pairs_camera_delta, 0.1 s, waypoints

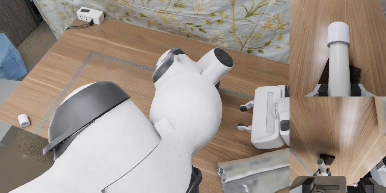R 312 66 676, -69 16 71, -33 79 -51, 56. L 130 7 832, -32 41 85, 33 -80 51, 27. Camera 773, 0 -54 -84

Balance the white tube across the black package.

R: position x=-1 y=-1 z=+0 rotation rx=-0.3 ry=-0.1 rz=+0.1 grip=+3 | L: position x=-2 y=+13 z=+24 rotation rx=+0.1 ry=-0.1 rz=+0.0 grip=-6
